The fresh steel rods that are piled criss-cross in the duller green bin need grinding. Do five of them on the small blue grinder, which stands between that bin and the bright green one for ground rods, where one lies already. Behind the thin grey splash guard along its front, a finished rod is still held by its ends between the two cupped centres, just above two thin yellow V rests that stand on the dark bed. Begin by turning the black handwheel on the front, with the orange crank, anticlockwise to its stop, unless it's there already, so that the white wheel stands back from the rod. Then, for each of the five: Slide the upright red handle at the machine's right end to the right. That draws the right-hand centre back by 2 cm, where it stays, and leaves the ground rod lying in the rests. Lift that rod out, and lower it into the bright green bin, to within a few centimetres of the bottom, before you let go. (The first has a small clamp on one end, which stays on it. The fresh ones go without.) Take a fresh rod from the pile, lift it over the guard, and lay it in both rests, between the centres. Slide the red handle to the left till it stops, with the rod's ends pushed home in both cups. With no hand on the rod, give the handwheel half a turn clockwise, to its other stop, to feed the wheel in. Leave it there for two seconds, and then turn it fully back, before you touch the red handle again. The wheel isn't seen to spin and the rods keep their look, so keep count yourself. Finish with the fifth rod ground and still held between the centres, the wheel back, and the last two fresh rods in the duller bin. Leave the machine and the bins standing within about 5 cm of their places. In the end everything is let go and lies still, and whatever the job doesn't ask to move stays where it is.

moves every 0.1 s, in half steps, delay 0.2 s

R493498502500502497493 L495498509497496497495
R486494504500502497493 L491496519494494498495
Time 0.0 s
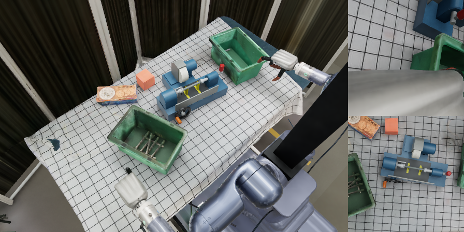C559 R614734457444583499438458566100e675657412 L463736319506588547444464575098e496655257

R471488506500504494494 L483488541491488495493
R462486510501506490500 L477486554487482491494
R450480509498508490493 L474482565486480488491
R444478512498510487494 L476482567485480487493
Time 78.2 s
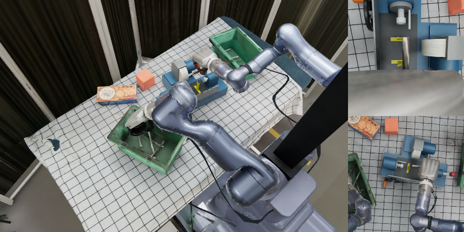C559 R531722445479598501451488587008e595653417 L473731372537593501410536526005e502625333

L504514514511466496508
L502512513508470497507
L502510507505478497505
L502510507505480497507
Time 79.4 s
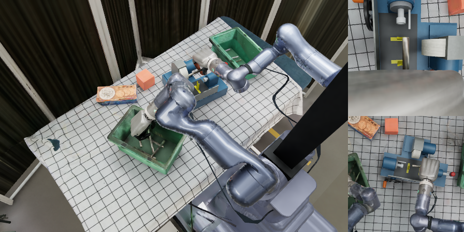C559 R531722445479598501451488587008e595653417 L474736377535589530409539490016e502634339

hold
L500512500
L500526500
L498550499
L498566499
L500550497
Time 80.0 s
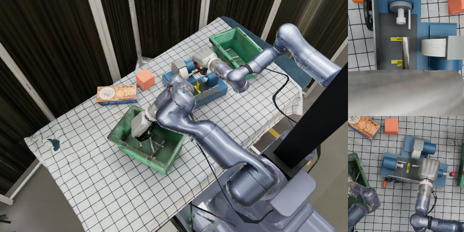C559 R531722445479598501451488587008e595653417 L474741377535589530409539489016e502638340

L501548498
L497562500
L503566497
L500564497
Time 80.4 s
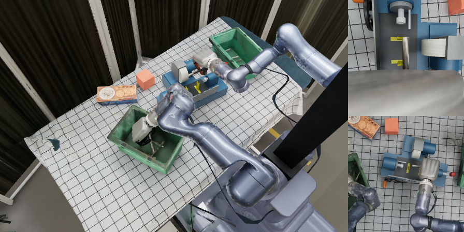C559 R531722445479598501451488587008e595653417 L474751377534589530409539489017e503645342

L498564499
L501546498
L500528500e501532496
L497524500e501530496
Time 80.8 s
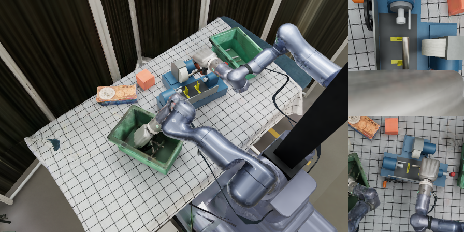C559 R531722445479598501451488587008e595653417 L474765377535589530409540489017e504657343

L501516498498500499495
L501506498498500499495
L499502502500500500494
hold
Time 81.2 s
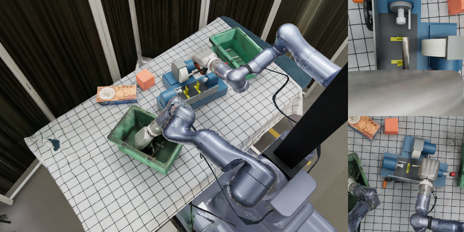C559 R531722445479598501451488587008e595653417 L473768377535589529409539489017e505661343

hold
hold
L500502500500500500489
L500502500500500500489
